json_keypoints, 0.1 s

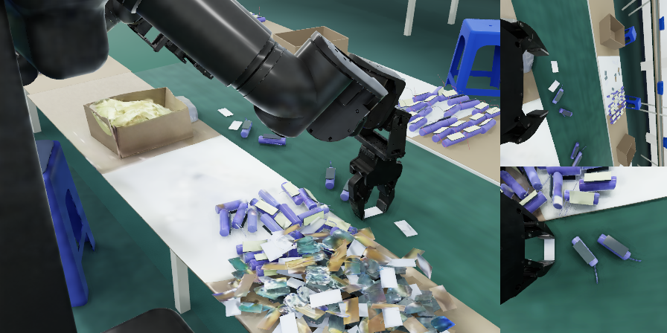R 480 -248 5, 0 0 -100, 99 -17 0, 46. L 424 262 151, 66 -17 -73, -24 -97 0, 105. Camera -246 -875 655, 49 71 -51, 82 -57 0
{"right": {"points": [479.6, -248.4, 125.1, 447.4, -242.5, 5.0, 513.0, -253.6, 5.2]}, "left": {"points": [345.2, 282.2, 238.5, 409.3, 201.6, 150.9, 439.7, 322.4, 150.5]}}

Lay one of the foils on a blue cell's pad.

{"right": {"points": [479.3, -247.4, 146.1, 450.1, -245.2, 26.0, 509.3, -248.9, 26.2]}, "left": {"points": [345.1, 282.0, 238.2, 409.0, 201.0, 150.7, 439.6, 322.4, 150.2]}}
